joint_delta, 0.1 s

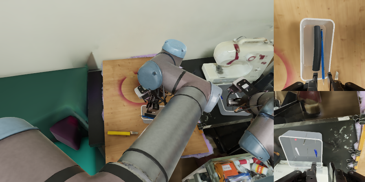R joints 39 -88 131 -163 -73 -37, 494 -472 175, 55 -18 -82, 17 98 -11, 29. L joints 45 -59 79 -95 -86 -124, 543 -114 129, -13 24 -96, -97 17 18, 22. Camera 189 5 785, 57 -10 -82, -17 -99 1

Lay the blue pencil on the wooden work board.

R500500500500500500501 L499501500498499497501
